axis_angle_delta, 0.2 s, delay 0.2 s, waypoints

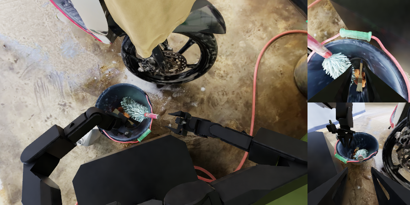R 257 -254 327, 49 73 -48, 83 -56 -1, 57. L 294 -51 232, -34 -42 -84, -59 79 -15, 30. Camera 245 -178 1155, 14 -4 -99, -33 -95 -1

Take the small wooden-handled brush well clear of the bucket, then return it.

right position: 0.0 0.0 0.1; rotation: -0.58 0.05 -0.81 0.5; gripper: 5.8
left position: 1.1 0.3 3.6; rotation: -0.29 -0.96 0.03 2.6; gripper: 3.0
